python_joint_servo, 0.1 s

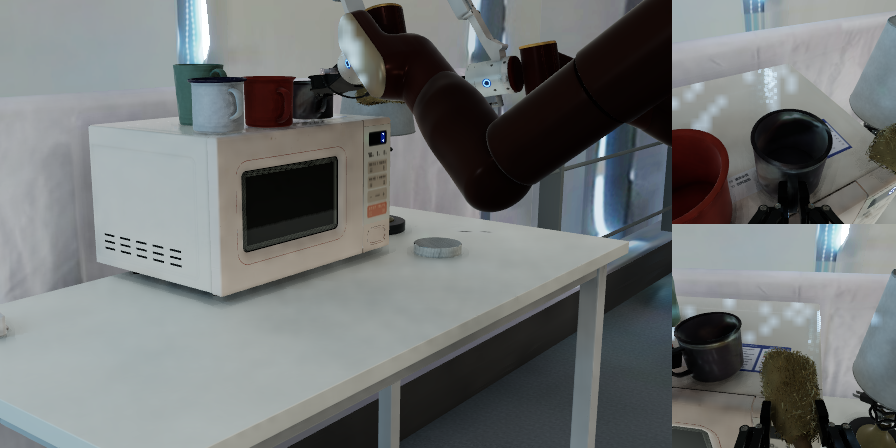R joints 35 34 -30 -103 53 31 -29, 660 -196 305, 98 13 -18, 13 -99 1, 39. L joints -55 -1 29 -71 -26 48 4, 717 -53 311, 82 -46 -34, -48 -88 1, 9. Camera -225 1095 407, 61 -76 -21, -78 -62 0
right.servo_j([0.611, 0.600, -0.518, -1.791, 0.920, 0.543, -0.511])
right.gripper.move(0.039)
left.servo_j([-0.962, -0.025, 0.501, -1.233, -0.460, 0.833, 0.063])
left.gripper.move(0.009)

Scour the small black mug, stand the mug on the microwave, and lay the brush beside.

right.servo_j([0.625, 0.592, -0.526, -1.771, 0.918, 0.541, -0.499])
right.gripper.move(0.000)
left.servo_j([-0.975, -0.003, 0.539, -1.225, -0.495, 0.813, 0.082])
left.gripper.move(0.000)
